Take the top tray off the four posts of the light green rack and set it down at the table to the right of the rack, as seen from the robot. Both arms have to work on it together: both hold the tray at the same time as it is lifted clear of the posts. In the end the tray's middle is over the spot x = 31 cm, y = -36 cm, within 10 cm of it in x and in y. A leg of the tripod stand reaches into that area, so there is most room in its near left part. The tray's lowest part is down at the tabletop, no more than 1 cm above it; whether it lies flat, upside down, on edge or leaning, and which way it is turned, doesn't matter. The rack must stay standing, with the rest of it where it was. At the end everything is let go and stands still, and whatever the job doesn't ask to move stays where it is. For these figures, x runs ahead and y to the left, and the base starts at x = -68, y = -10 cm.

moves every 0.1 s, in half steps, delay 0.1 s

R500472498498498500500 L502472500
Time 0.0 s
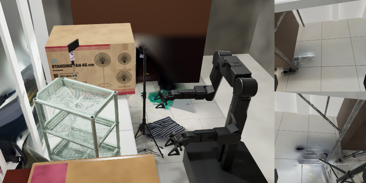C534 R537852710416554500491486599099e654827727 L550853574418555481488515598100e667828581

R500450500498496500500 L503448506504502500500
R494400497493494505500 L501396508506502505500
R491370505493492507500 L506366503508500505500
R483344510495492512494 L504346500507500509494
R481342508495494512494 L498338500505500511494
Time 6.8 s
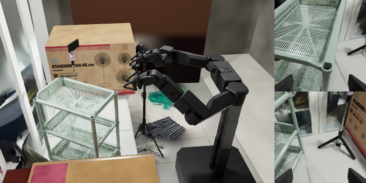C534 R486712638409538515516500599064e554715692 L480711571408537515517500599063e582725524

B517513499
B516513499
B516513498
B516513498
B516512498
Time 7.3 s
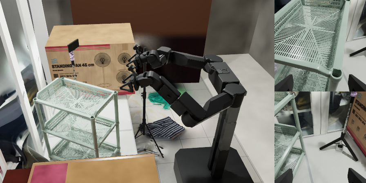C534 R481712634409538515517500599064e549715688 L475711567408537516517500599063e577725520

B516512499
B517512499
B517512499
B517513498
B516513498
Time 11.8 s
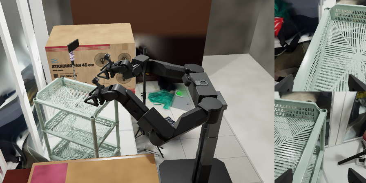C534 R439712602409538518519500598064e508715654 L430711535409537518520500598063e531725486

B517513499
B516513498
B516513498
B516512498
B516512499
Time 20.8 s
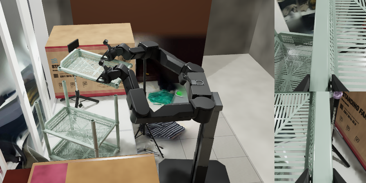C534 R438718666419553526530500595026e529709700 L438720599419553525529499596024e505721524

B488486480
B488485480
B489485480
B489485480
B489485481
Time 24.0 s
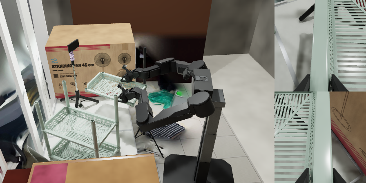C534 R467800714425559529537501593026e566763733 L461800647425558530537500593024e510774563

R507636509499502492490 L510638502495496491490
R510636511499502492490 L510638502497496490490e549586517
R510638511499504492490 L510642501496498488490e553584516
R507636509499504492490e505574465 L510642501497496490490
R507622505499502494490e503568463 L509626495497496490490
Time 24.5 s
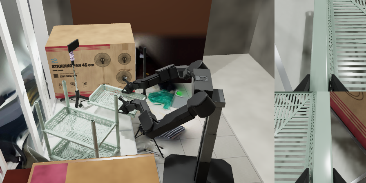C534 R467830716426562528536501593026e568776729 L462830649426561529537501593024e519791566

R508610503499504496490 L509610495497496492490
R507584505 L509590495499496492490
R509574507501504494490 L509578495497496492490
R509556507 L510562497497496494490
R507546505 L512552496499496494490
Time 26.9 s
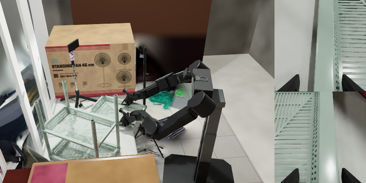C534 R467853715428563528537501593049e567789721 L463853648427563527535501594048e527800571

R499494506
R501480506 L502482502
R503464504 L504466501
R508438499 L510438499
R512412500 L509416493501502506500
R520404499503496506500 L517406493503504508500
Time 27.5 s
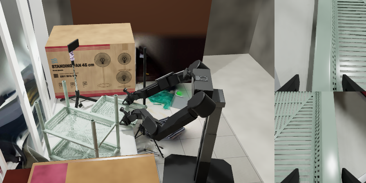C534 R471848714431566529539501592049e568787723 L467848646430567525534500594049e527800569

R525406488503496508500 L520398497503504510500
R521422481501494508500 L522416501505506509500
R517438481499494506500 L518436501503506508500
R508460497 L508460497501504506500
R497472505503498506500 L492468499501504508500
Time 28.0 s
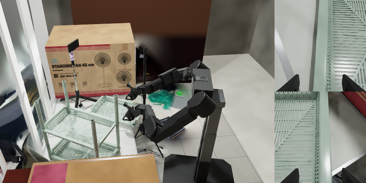C534 R477835711429565527537502593049e573782729 L474836645430566527535499594049e524797563

R495478509 L488476498501502508500
R495480507 L485476496501500506500
R495480507 L487478496
R495480507 L488478498501500506500
R497484508 L490482497
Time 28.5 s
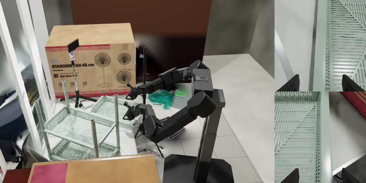C534 R477835711429565528537501593049e574782729 L473834645429565527535500594049e524797563

R499490506 L496490499
R496492503 L498496498
R496494501
R496494501
R498496502
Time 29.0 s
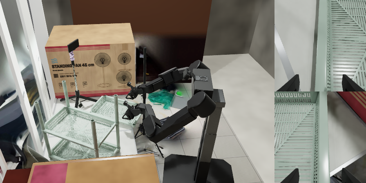C534 R477834712428564528537501593049e574781730 L472833645428564527535500594049e523796562

hold
hold
hold
hold
hold
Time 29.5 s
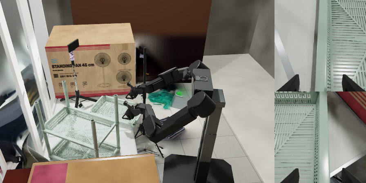C534 R477833712428564528537501593049e574781730 L472833645428564527535500594049e523796562

hold
hold
hold
hold
hold
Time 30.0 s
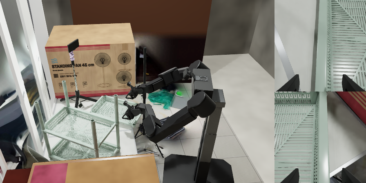C534 R477833712428564528537501593049e574781730 L472833645428564527535500594049e523796562

hold
hold
hold
hold
hold
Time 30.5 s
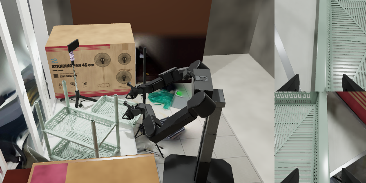C534 R477833712428564528537501593049e574781730 L472833645428564527535500594049e523796562

done
